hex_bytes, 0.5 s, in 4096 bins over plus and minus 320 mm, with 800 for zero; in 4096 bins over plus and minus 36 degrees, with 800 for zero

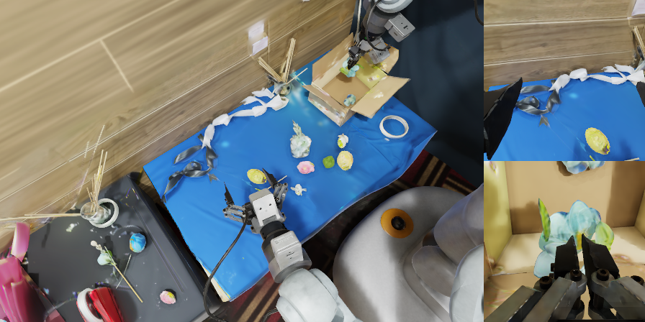R 318 762 713, -9 99 12, -78 0 -62, 6. L -36 620 261, -38 27 88, 92 1 39, 92. Camera 897, -6 90 44, 100 6 0

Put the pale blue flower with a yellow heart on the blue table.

84A8207DE8007FF7E3FFF800800800800800800000
